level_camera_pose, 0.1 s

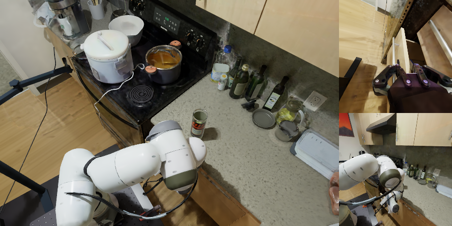R -31 1245 526, -30 64 70, 69 -36 63, 39. Camera 1528, 0 82 57, 100 0 0
R492811382470564570569464563039

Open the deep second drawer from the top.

R488814377462569562570477568035
